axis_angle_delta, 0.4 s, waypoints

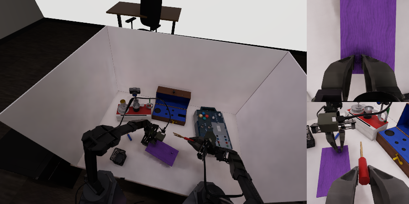R 261 -181 262, 49 75 -44, 84 -54 0, 13. L 292 21 107, -13 -33 -94, -91 42 -2, 12. Camera -66 26 987, 63 3 -78, 9 -100 3

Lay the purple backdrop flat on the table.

right position: 0.0 0.0 0.0; rotation: 0.58 0.74 -0.34 0.5; gripper: 0.0
left position: 0.0 -0.5 -3.2; rotation: -0.62 0.41 -0.67 1.2; gripper: 0.0
